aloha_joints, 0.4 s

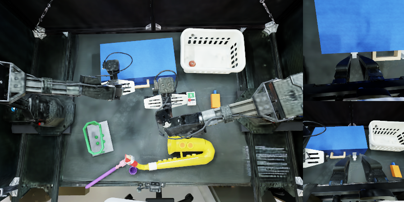R joints 11 19 5 -55 82 115, 85 -36 163, 82 7 -56, 8 -100 0, 28. L joints 5 6 32 28 56 -107, 107 156 56, 39 4 -92, 9 -100 0, 14. Camera -136 -5 860, 22 2 -98, -1 -100 -2
[0.092, 0.100, 0.558, 0.485, 0.975, -1.868, 0.24, 0.199, 0.332, 0.087, -0.963, 1.432, 2.006, 0.46]

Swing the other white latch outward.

[-0.081, 0.195, 0.579, 0.739, 1.070, -2.207, 0.14, 0.199, 0.332, 0.087, -0.963, 1.432, 2.006, 0.47]
